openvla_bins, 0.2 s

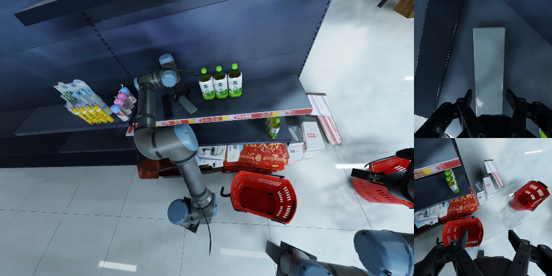R 561 134 475, 35 9 93, 90 25 -36, 88. L -165 -265 1013, 19 53 83, 79 -58 19, 77. Camera 1596, -19 -51 -84

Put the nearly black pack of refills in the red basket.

128 128 128 128 128 128 255 116 121 115 128 128 129 227
